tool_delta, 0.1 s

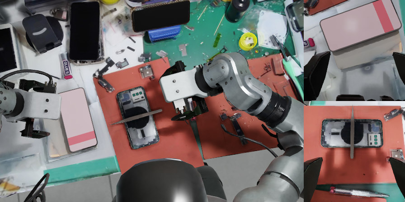R 38 803 146, -60 77 -19, -28 1 96, 81. L -225 811 114, 37 93 -4, -8 -1 -100, 81. Camera 910, 0 99 17, 100 0 0

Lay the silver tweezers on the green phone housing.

done
